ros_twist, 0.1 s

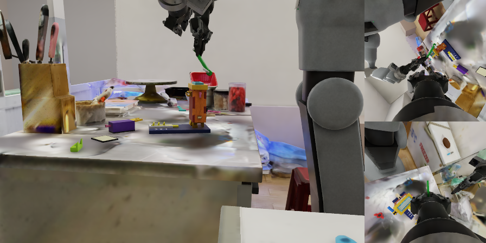R 386 58 253, -2 57 -82, 41 76 51, 10. L 425 140 314, 8 -93 -36, 52 35 -78, 18. Camera 256 1110 236, 17 -97 -18, -99 -17 0

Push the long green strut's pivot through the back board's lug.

right_twist: {linear: {x: 0.090, y: 0.019, z: 0.062}, angular: {x: -0.22, y: -0.32, z: 0.54}}
right_gripper: {position: 0.000}
left_twist: {linear: {x: 0.016, y: 0.009, z: -0.031}, angular: {x: 0.00, y: -0.54, z: -0.36}}
left_gripper: {position: 0.018}
